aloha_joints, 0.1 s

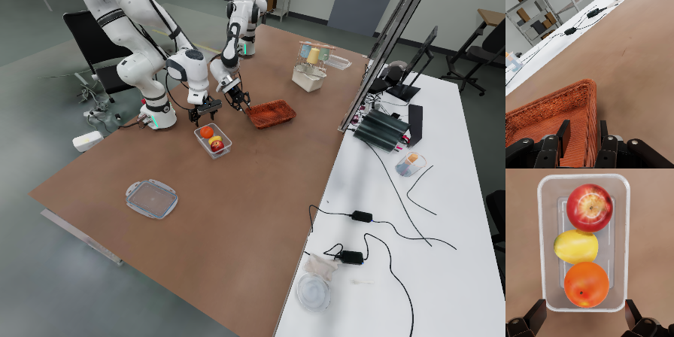R joints 1 -28 1 -173 0 145 28, 296 -525 128, 0 0 -100, -41 -91 0, 88. L joints -73 67 1 -60 91 136 -87, 407 -251 75, 84 -32 -44, -52 -71 -47, 37. Camera 852 -1168 868, -22 55 -81, 89 45 7
[-1.266, 1.170, 0.016, -1.054, 1.588, 2.373, -1.513, 0.42, 0.023, -0.495, 0.024, -3.028, 0.001, 2.537, 0.482, 1.00]

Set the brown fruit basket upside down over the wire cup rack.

[-1.242, 1.285, 0.003, -0.906, 1.568, 2.383, -1.472, 0.42, 0.023, -0.495, 0.024, -3.028, 0.001, 2.538, 0.482, 1.00]
